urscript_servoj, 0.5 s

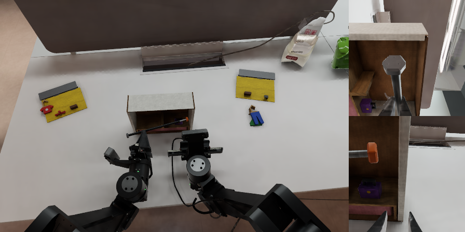R joints 34 126 59 55 34 7, 491 -79 69, 98 0 -21, 0 -100 0, 21. L joints -34 121 50 74 -30 -87, 466 78 128, 100 -10 0, 0 0 100, 6. Camera 164 0 748, 51 -3 -86, -6 -100 0
servoj([0.5993, 2.2037, 1.0230, 0.9586, 0.5943, 0.1308]) # right
rq_move(193) # right
servoj([-0.5848, 2.1196, 0.8707, 1.2905, -0.5189, -1.5202]) # left
rq_move(238) # left

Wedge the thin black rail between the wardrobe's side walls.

servoj([0.5338, 2.3160, 1.2052, 0.8979, 0.5266, 0.1142]) # right
rq_move(194) # right
servoj([-0.5563, 2.1710, 0.9853, 1.2255, -0.4961, -1.5230]) # left
rq_move(255) # left
